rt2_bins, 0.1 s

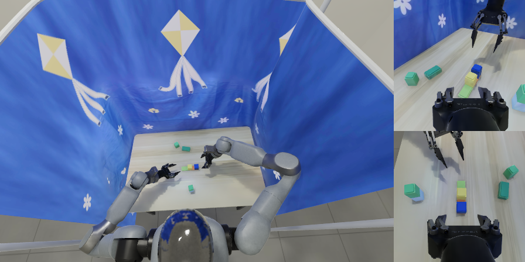R 455 -86 113, -1 43 -91, 100 2 0, 74. L 430 84 95, 41 -70 -58, -86 -51 1, 58. Camera 23 -25 1328, 49 -3 -87, -5 -100 0

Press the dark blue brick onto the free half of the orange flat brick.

0 129 128 128 128 128 128 68 128 128 128 128 128 128 105
